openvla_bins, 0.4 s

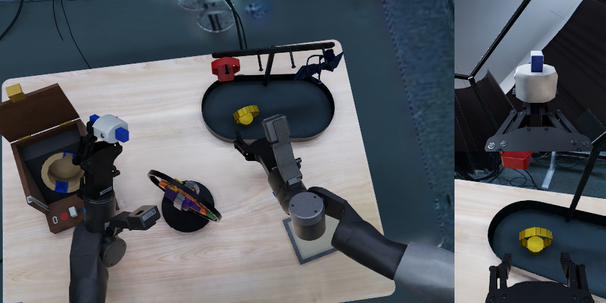R 59 -44 1118, -32 -63 71, 93 -34 11, 68. L -218 -44 883, 9 -85 -51, 60 -36 71, 13. Camera 1121, 0 -30 -95

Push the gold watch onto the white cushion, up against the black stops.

131 132 132 125 128 126 244 128 128 128 128 128 128 0
